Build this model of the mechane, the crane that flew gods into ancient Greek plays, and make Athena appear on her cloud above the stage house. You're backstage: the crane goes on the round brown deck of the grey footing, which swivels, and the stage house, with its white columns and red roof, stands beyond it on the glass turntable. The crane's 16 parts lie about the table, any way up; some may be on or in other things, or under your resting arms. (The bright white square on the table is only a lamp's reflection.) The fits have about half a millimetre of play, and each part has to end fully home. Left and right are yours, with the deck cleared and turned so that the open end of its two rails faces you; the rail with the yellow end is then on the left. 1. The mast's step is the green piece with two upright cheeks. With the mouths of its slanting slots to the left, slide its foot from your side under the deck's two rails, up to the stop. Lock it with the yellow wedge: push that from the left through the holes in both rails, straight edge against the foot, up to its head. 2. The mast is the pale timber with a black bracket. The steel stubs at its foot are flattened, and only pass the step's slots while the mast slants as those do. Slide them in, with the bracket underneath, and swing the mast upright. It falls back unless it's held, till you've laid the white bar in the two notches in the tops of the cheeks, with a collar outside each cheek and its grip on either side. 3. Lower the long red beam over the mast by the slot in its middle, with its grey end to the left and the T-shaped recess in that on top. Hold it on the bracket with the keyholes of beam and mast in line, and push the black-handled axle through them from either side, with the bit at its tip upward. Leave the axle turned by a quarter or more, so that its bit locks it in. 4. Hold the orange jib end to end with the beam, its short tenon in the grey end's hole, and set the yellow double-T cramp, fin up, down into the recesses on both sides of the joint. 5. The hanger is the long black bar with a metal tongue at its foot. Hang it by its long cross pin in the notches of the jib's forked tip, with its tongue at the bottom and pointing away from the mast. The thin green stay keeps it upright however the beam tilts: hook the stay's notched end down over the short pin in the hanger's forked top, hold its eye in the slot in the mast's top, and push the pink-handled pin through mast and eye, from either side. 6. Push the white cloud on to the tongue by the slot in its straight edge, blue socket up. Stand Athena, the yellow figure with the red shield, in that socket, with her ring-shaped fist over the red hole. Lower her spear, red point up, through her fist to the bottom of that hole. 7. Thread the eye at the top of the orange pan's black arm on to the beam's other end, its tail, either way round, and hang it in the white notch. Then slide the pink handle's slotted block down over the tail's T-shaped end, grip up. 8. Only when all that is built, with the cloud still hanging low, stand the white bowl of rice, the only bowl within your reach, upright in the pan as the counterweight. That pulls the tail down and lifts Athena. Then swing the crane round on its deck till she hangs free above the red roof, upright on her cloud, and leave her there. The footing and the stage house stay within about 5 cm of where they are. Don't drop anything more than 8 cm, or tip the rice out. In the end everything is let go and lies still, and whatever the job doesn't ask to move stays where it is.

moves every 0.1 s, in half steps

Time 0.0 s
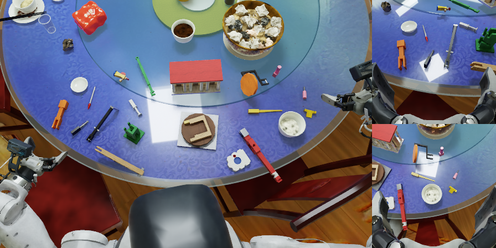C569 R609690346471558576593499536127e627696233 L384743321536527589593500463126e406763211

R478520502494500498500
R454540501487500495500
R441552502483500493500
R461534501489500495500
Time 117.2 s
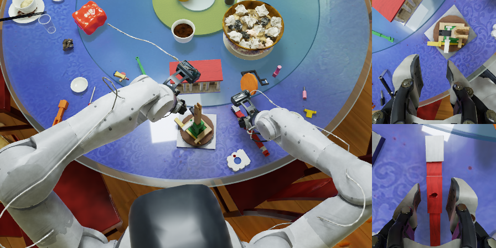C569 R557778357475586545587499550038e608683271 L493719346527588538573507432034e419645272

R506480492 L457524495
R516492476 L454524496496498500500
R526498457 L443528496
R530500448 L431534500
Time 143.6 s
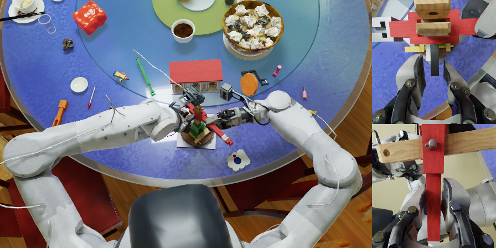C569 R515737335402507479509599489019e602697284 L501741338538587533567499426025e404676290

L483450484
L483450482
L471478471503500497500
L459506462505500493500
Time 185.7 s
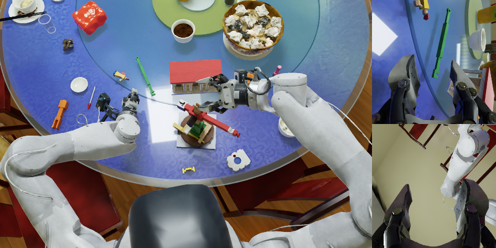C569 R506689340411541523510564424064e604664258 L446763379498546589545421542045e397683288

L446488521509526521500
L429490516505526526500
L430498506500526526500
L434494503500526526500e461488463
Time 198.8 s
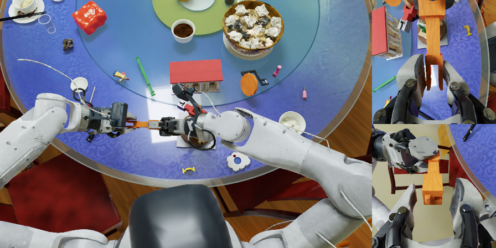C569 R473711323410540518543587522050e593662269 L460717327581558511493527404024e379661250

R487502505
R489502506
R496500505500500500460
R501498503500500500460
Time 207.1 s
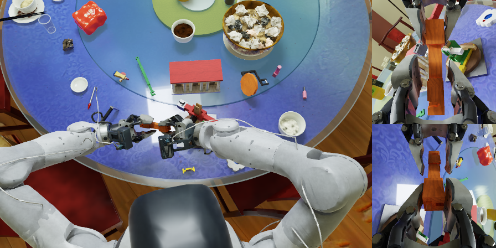C569 R478735332419549533489433573026e575654271 L474737334598504520512567426038e389673277

L514500502
L508500501
L508500501
L510502502
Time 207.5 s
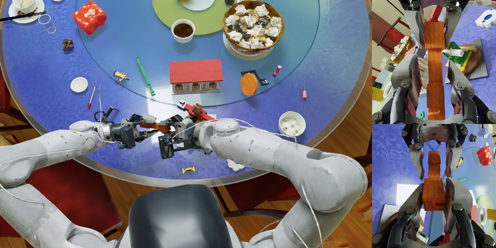C569 R478735332419549533489433573026e575654271 L476737334598504519511566426038e390673278

L513500501e497506501
L508500501500500500462e494506498
L503498499500500500462
L501500498500500500475
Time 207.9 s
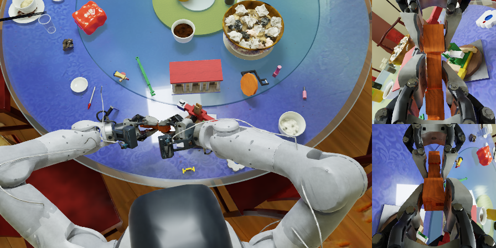C569 R478735332419549533489433573026e575654271 L478737334598504519511566426019e390674279

L500500500500500500481
L500500500500500500481
L500500500500500500481
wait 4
R500500500500500500516
R500500500500500500516
R500500500500500500513
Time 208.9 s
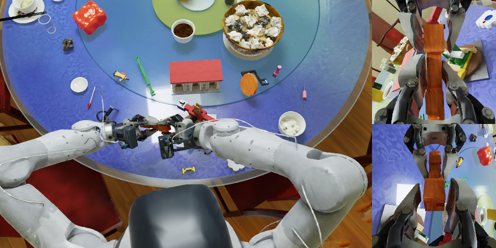C569 R478736332419549533489433573038e575654271 L478737334598504519511566426019e390674278

hold
hold
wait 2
R518490494
R533480488
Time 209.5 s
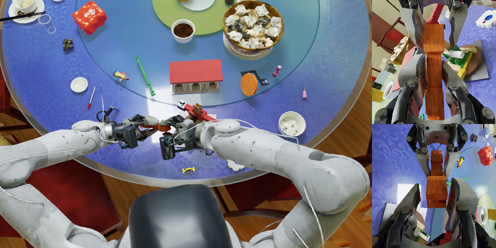C569 R480735331419549532489433574039e577653269 L478737334598504519511566426019e390674278

R539472488
R532476489
R527480492
R517488496
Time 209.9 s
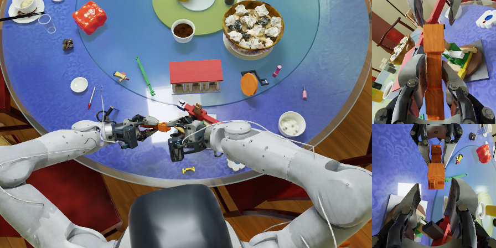C569 R486731328419549533489433574039e582652263 L478737334598504519511566426019e390674278

R512490496
R513490495
R514488497
R514488497
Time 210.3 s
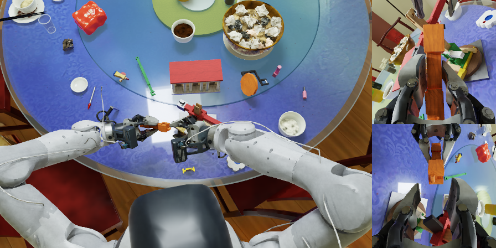C569 R488730327419549533489433574039e584651261 L478737334598504519511566426019e390674278

R512490496
R512490496
R512492498
R506494500
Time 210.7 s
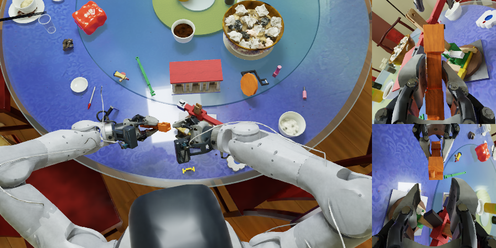C569 R490728327419549533489433574039e586651259 L478737334598504519511566426019e390674278

R502496501
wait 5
R510526487490502494500
R519554475477504486500
R515546480481504488500
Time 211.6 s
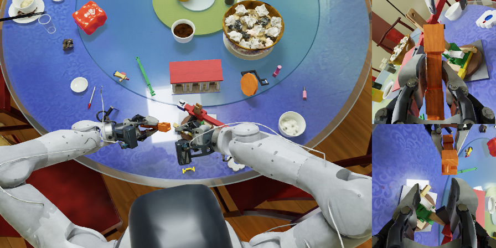C569 R493734324423556529487441579039e585651259 L478737334598504519511566426019e390674278

R515546480481504488491
R520560473476504484491
R515550478481502488494
R515548480481502488500
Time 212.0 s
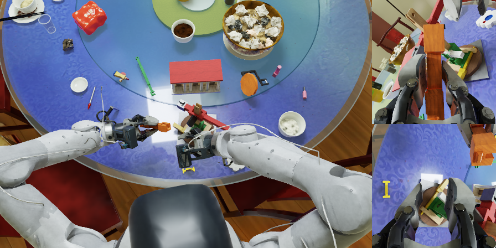C569 R496743319429566522484454587032e582650261 L478737334598504519511566426019e390674278

R519560475476504484500
R516546483483502489500
R516546483481502488500e494510521
R520558478476504484500
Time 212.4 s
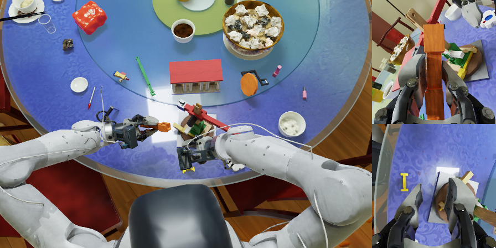C569 R499754314436576512482470594032e580651264 L478737334598504519511566426019e390674278

R512546481483502489500
R514544482483502489500
R516548481479504487500
R516546481481504488500
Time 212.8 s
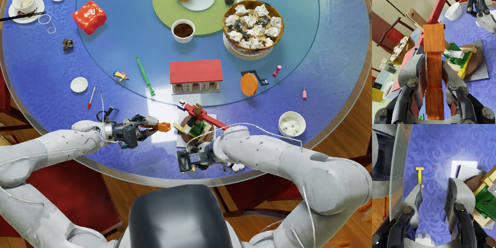C569 R502763310443582503482484597032e576653269 L478737334598504519511566426019e390674278

R510526491490502494500
R507522494492502494500
R507524492492502493500
R508526490492500493500
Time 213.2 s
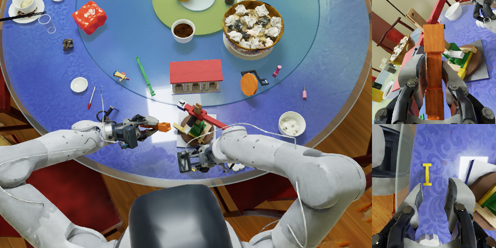C569 R504768307447585498482492598032e574654272 L478737334598504519511566426019e390674278

R507520494492500494500e498512514
R506516496493502495500
R503512497494502498500
R504514495494502498500
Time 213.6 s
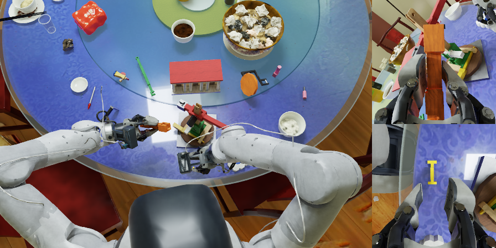C569 R505771306449586494483497598032e573656274 L478737334598504519511566426019e390674278

R503516497495502496500
R503514497495500496500
R503508499
R502504501
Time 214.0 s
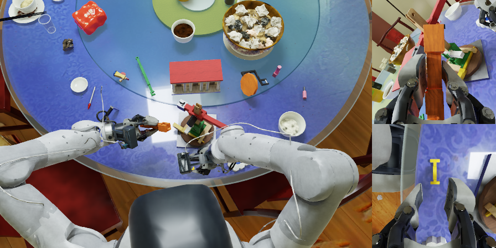C569 R506773305450586492483500599032e572657275 L478737334598504519511566426019e390674278

hold
hold
R493516501
R487528501
R484530498
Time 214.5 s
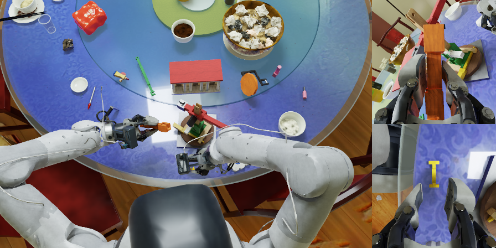C569 R504776305451587492483500599032e571658277 L478737334598504519511566426019e390674278

R490518498
R492514499
R491514501
R490514498
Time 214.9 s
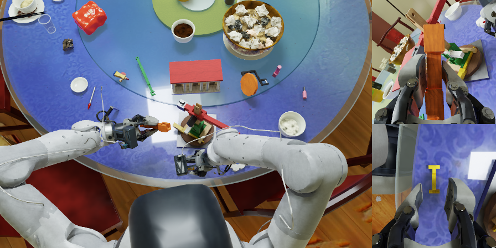C569 R503779305451587492483500599032e569660280 L478737334598504519511566426019e390674278

R489512500
R491512501
R491512501
R492510499
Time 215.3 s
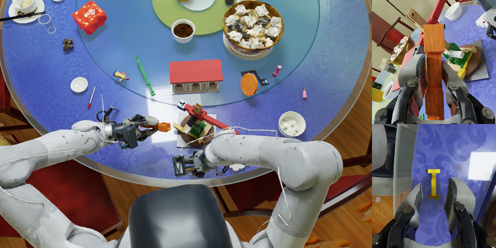C569 R501782305451587492483500599032e568662282 L478737334598504519511566426019e390674278

R494506500500500500469
R497502501500502500469
R499500502500502500482
R499500502500500500495
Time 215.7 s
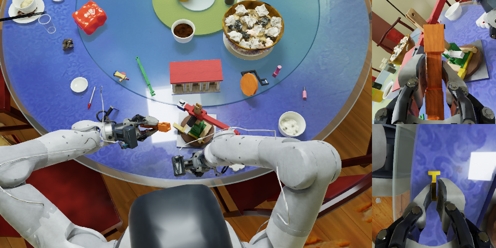C569 R501782305451587492484500599006e568661282 L478737334598504519511566426019e390674279

R500500500500500500495
R499500502500500500495
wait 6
R500478500 L499504517515498500490
R500456500 L498508532530498500490
R499442502 L500512537535500499490
R499442502 L501514539535498499490
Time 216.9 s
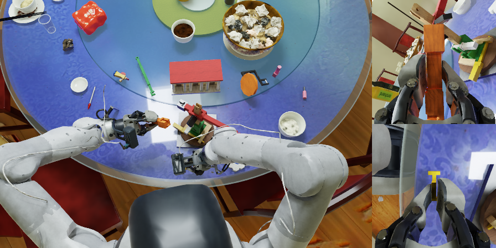C569 R501774305451587491484501599006e569657277 L477739341598500521513581442019e391678282

R498436510504504500496 L503514534528498501490
R499430519507506499496 L504510528523500501490
R498426521510506497495 L503506525524500499490e504530512
R499426523510506497496 L503508525524500499490e502532512
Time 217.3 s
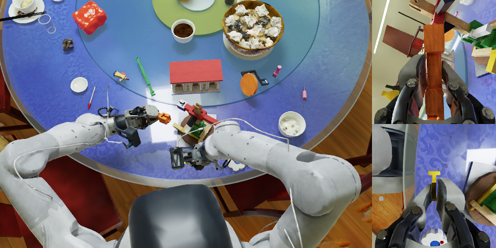C569 R501760307452588496488497599006e569650268 L477741347598496522513590459019e394684286

R499428523510506497496e512476455 L499508528524498499490
R498428525510506497496e512480460 L502508527523498501490
R496426524509506499496 L503508525522500500490
R496424524510508497496 L502508527524500499490
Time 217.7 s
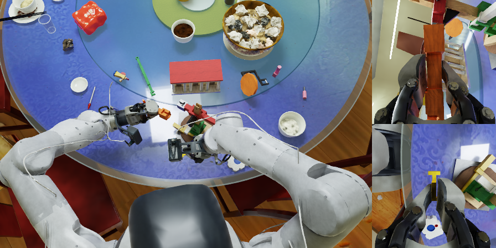C569 R501746312454589503493493599006e571646259 L477742352597492522513596475019e396689289

R499428523510508497496 L502508527524498499490
R498428525510506497496e503486467 L511508532520500499490
R500428526508508497496e505490472 L517506542517500501490e515544515
R496426526509508499496 L520504547517498501490e516548513
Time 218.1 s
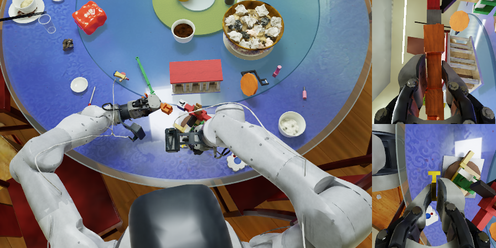C569 R501732316456589510498488599006e570643252 L478744359597490521513599489019e399696292

R496428531510510497496 L521500543510498497490
R498432536508512497496 L526498537
R499434539508514497496e499498493 L527498535
R501436544508516497496e504502502 L515498521
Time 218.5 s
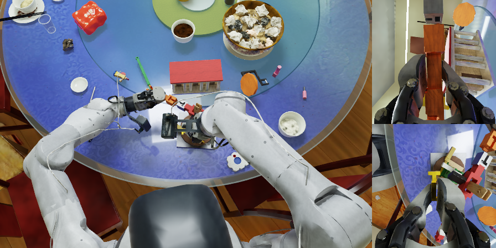C569 R501719323460590518507483598006e567641249 L482744367597488521513599492019e404701294

R494436545506518500496 L506498507
R496440548507520499495
R498448553503522497496
R499454560501526498496e483508532 Le491510496
